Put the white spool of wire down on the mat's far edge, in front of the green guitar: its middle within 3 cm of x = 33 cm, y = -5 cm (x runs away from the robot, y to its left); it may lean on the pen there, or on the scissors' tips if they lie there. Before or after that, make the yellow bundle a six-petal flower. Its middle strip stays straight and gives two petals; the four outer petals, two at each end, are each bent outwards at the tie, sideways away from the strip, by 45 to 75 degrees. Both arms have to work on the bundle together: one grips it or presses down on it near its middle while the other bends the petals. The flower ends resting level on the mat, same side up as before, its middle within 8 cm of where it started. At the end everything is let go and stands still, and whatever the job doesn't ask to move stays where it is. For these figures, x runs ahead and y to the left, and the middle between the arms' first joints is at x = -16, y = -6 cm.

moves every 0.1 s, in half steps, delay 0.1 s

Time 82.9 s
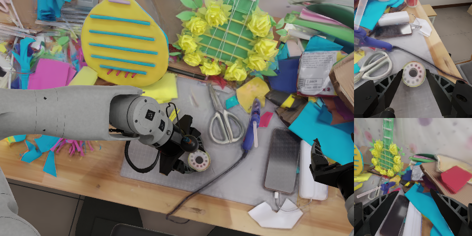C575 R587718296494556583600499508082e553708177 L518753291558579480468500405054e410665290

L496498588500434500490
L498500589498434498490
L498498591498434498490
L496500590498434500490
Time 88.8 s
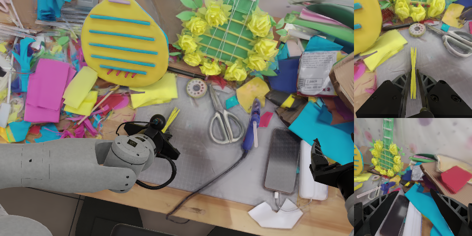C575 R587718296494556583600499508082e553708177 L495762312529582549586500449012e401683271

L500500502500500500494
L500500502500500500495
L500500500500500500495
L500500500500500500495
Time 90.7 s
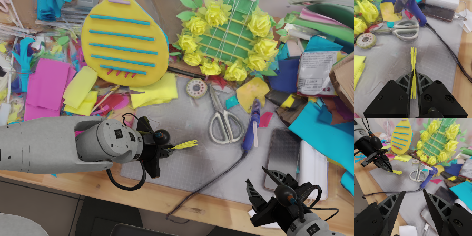C575 R544737277458561567584499555045e547694158 L501760298557582510519498402006e396669275

R411548490496474501488 L497496519504564501500
R427540512501484504488 L501496516502566500500
R439536524503492504488 L503498516502566500500
R445538535503494504488 L502500514504566501500
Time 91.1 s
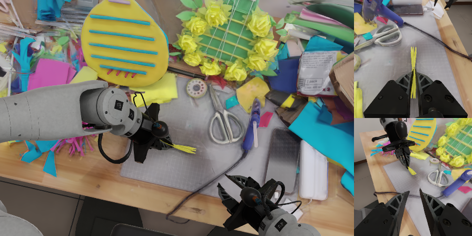C575 R527746276448562559574500567028e550695160 L500760299555581482470499405006e402665284

R446536545503494506488 L504500512504566501500
R454532544503494504488 L506504511502550500500
R462528539503496504490 L506510511502536500500
R474520526502496502493 L501512504500520502500
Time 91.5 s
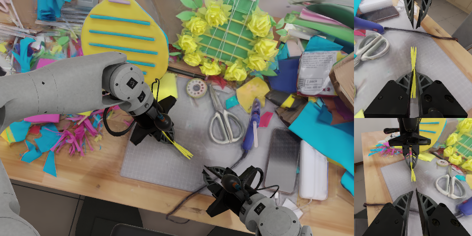C575 R518753284444560557572500570010e549702167 L500761301544582462434500425006e413664292

R482512515502498502495 L502508502500508502500
R491506508 L502504500
R496504503
hold
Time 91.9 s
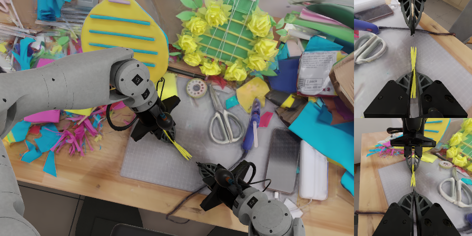C575 R515755287443559557571500570000e548704170 L501762301540582460429500429006e417665294

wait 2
R495500505496502503500
R491502508493506505500
R482504513486512514500
R475506518481518519500
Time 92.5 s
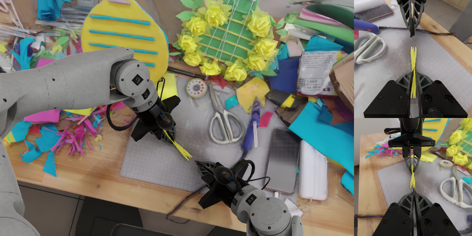C575 R514756288443559557573505568000e546705172 L501762301540582460429500429006e417665294

R475506520481518519500
R477504520483516519500
R484504515488512512500
R489502510493506507500
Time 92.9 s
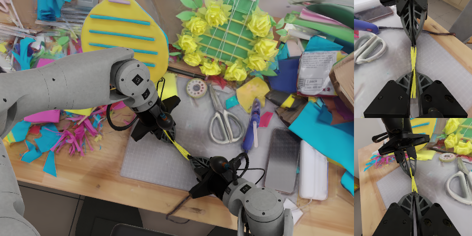C575 R509757292442559556579523557000e540708176 L501762301540582460429500429006e417665294

R496502503
hold
hold
hold
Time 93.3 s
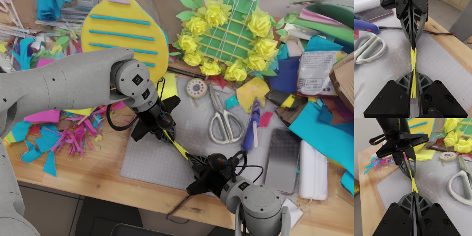C575 R508757293442559556579526555000e538708177 L501762301540582460429500429006e417665294

R500502498
R500506500
R500508500
R500506500
R502504500
R502506502
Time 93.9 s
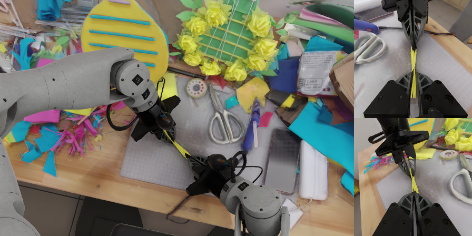C575 R508758292441559556579527555000e538708177 L501762301540582460429500429006e417665294

R502508502
R500500500
R500500500
hold
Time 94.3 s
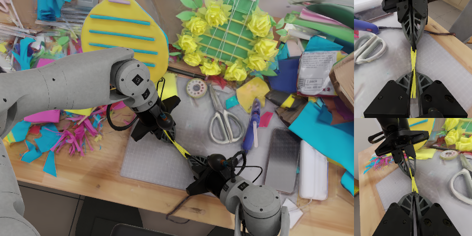C575 R508759293441558556579527555000e538708177 L501762301540582460429500429006e417665294

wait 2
R502502500
R502504500
R504504499
R504504501
R505504503
R507504505
R509504505
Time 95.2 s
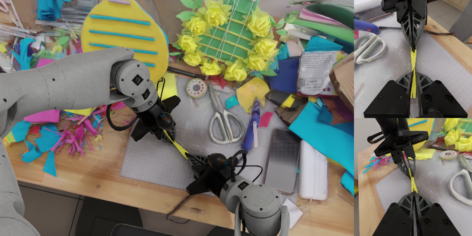C575 R508759293441558556579527555000e538709178 L501762301540582460429500429006e417665294

R509504505
R511504506
R509502505
R509502505
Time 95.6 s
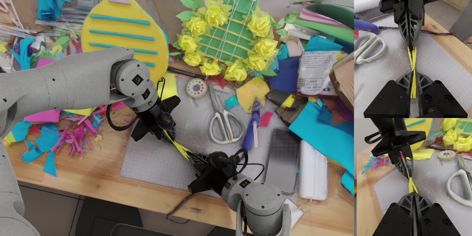C575 R509759294442559556579527555000e539709179 L501762301540582460429500429006e417665294

R509502507
R507494505
R505486503
R500488498514492486500
